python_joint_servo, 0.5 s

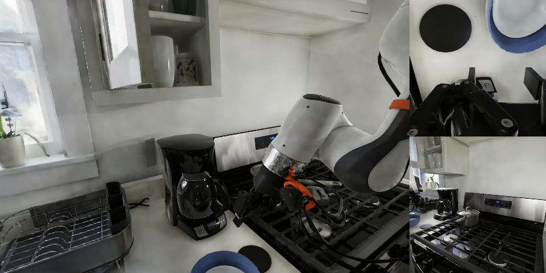R joints 37 0 2 -151 -26 177 65, 395 359 159, 35 27 -90, -4 96 27, 62. Camera 49 671 494, 84 -49 -22, -51 -86 -5
arm.servo_j([0.639, 0.005, 0.034, -2.629, -0.447, 3.086, 1.128])
arm.gripper.move(0.062)

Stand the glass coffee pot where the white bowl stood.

arm.servo_j([0.595, -0.008, -0.042, -2.546, -0.375, 3.052, 0.627])
